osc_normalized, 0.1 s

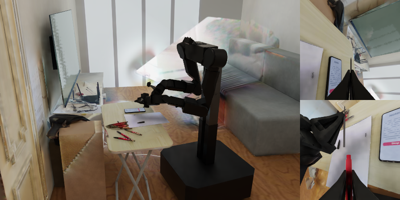R 312 -122 102, 72 49 -49, 9 -77 -63, 9. L 447 -91 116, 66 -71 -24, -12 -42 90, 3. Camera 988 1685 803, -32 -88 -34, -94 34 0

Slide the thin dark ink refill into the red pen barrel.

[0.014, 0.007, 0.002, 0.000, 0.000, 0.000, 1.00, 0.000, 0.000, 0.000, 0.000, 0.000, 0.000, 1.00]
